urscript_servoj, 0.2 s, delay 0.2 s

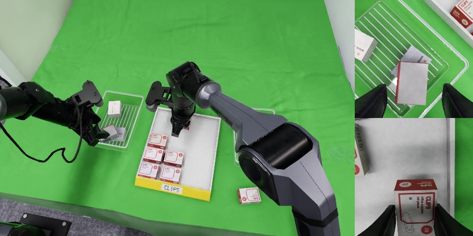R joints 42 133 -108 -6 62 -39, 382 2 71, 12 2 -99, 98 -14 11, 36. L joints 3 94 -43 -43 34 83, 311 227 93, 28 -37 -89, -75 -66 4, 53. Camera 12 -38 689, 51 8 -85, 15 -99 0
servoj([0.7303, 2.3287, -1.8852, -0.1073, 1.0896, -0.6758]) # right
rq_move(162) # right
servoj([0.0524, 1.6468, -0.7431, -0.7495, 0.5996, 1.4401]) # left
rq_move(119) # left

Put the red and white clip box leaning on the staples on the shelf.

servoj([0.7730, 2.2753, -1.7976, -0.0544, 1.1189, -0.7016]) # right
rq_move(180) # right
servoj([0.0894, 1.6568, -0.7164, -0.8451, 0.6085, 1.6150]) # left
rq_move(115) # left
